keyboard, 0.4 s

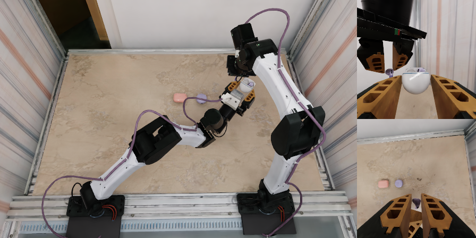R 221 717 615, 4 88 48, 100 0 -9, 15. L 247 737 551, 60 -36 71, 76 -1 -65, 49. Camera 950, 0 87 50, 100 -1 0

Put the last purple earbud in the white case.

R> f1 w1 x4 L> r1 x43
